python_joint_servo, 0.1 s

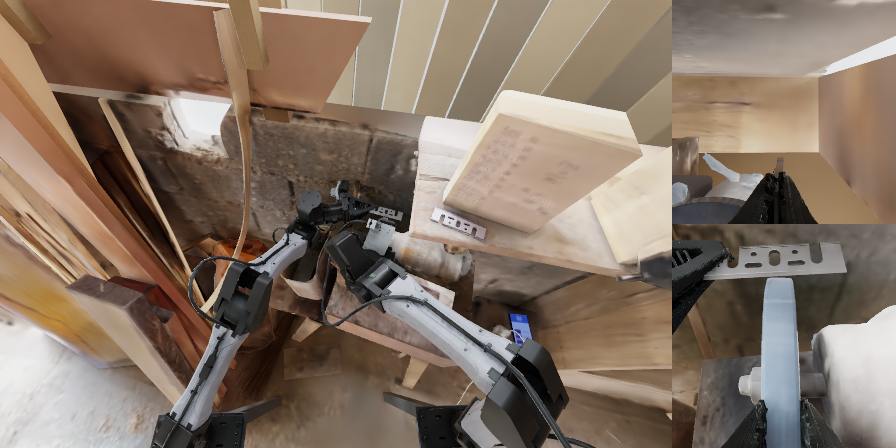R joints 40 105 81 -34 48 49, 411 -126 160, 74 -35 -57, -41 -91 3, 15. L joints -28 160 127 38 53 -95, 538 -126 140, 15 -99 6, 1 6 100, 4. Camera 110 -3 785, 50 -2 -87, -2 -100 1
right.servo_j([0.703, 1.839, 1.409, -0.597, 0.834, 0.858])
right.gripper.move(0.015)
left.servo_j([-0.481, 2.784, 2.208, 0.666, 0.931, -1.654])
left.gripper.move(0.004)

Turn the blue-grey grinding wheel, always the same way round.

right.servo_j([0.726, 1.849, 1.492, -0.735, 0.849, 0.908])
right.gripper.move(0.039)
left.servo_j([-0.481, 2.788, 2.211, 0.652, 0.923, -1.649])
left.gripper.move(0.000)
